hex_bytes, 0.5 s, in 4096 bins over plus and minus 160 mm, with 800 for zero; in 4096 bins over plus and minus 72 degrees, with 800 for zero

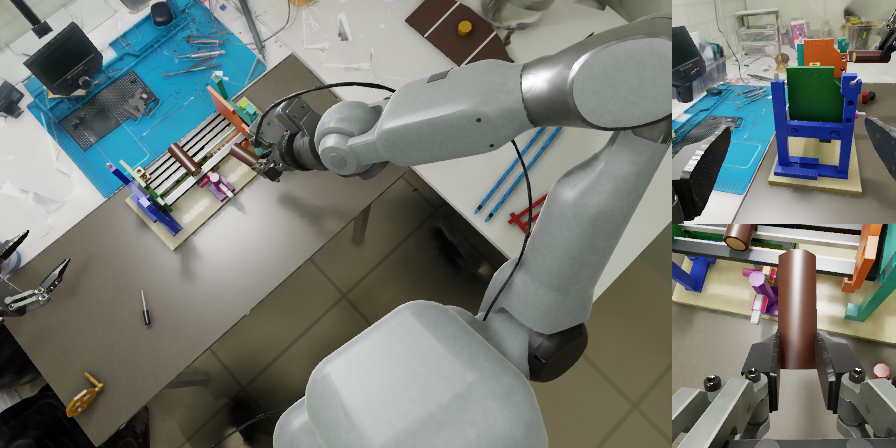R -142 908 363, -52 83 20, 52 12 85, 23. L -481 861 197, 53 17 83, 84 -1 -54, 84. Camera 1074, 0 96 26, 100 0 0

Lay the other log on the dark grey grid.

AE6751B116EE7CE8BBFFF80080080080080080029F
